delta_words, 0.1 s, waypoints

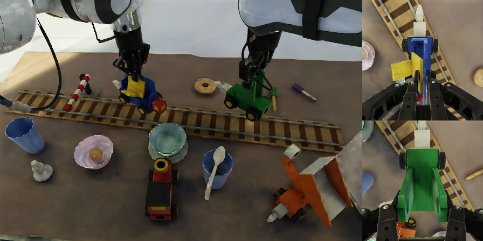R 185 477 532, 0 100 -3, 67 3 74, 53. L -152 520 607, 1 100 -5, 61 3 80, 16. Camera 705, -2 77 63, 100 3 0

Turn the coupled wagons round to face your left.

R right 2 up 12 away 9 tipaway 1 ccw 18 close 40 L left 14 up 24 away 3 tipaway 1 ccw 19 tipleft 2 close 16
